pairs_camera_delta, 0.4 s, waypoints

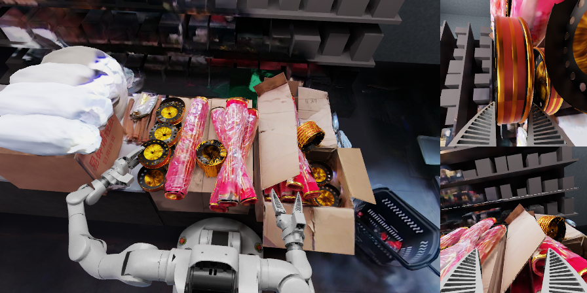R 289 209 1156, 3 -71 70, 98 14 10, 106. L -417 32 1398, 55 -57 61, -10 68 73, 52. Camera 1572, 1 -57 -82

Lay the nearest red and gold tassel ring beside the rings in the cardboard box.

R: position x=-3 y=-28 z=-15 rotation rx=+2.8 ry=-7.5 rz=+6.4 grip=-1 | L: position x=+2 y=-34 z=-53 rotation rx=-0.5 ry=-0.5 rz=+0.7 grip=-41
